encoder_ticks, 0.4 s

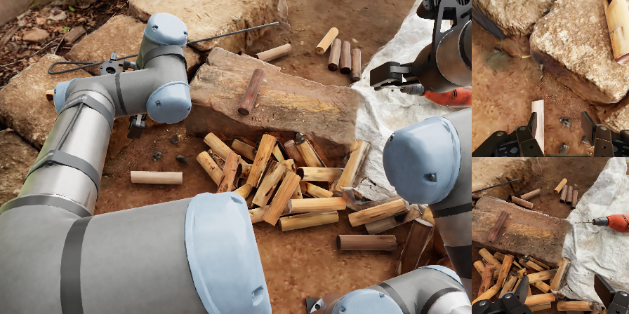R joints -73 -54 -111 -78 82 16, 377 -271 422, 47 0 -88, -1 -100 -1, 87. L joints -79 -90 -117 -62 115 -79, 453 278 185, -5 42 -91, 100 1 -5, 62. Camera -35 36 903, 48 -1 -88, -1 -100 1
1220,1428,782,1165,2983,2231,87,1150,1028,722,1343,3354,1149,62

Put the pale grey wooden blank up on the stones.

1220,1428,782,1165,2983,2231,87,1043,986,573,1479,3369,1031,62
